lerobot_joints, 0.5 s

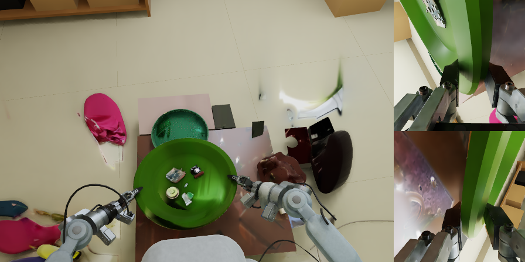R joints -81 36 21 115 -59 27 -19, 416 -162 132, 56 62 -55, 22 53 82, 23. L joints 95 -34 -34 -116 59 -25 14, 398 209 128, 60 -57 -55, -27 51 -82, 24. Camera 53 -8 1250, 47 -3 -88, -9 -100 -2
{"right_j1.pos": -80.8, "right_j2.pos": 35.8, "right_j3.pos": 21.3, "right_j4.pos": 115.0, "right_j5.pos": -58.6, "right_j6.pos": 26.9, "right_j7.pos": -19.2, "right_grip.pos": 23, "left_j1.pos": 95.0, "left_j2.pos": -33.5, "left_j3.pos": -33.7, "left_j4.pos": -116.3, "left_j5.pos": 58.9, "left_j6.pos": -24.6, "left_j7.pos": 14.1, "left_grip.pos": 23}

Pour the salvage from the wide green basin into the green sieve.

{"right_j1.pos": -70.7, "right_j2.pos": 31.9, "right_j3.pos": 17.5, "right_j4.pos": 114.9, "right_j5.pos": -43.0, "right_j6.pos": 27.5, "right_j7.pos": -33.0, "right_grip.pos": 0, "left_j1.pos": 87.8, "left_j2.pos": -28.6, "left_j3.pos": -32.6, "left_j4.pos": -116.9, "left_j5.pos": 43.6, "left_j6.pos": -26.0, "left_j7.pos": 27.3, "left_grip.pos": 0}
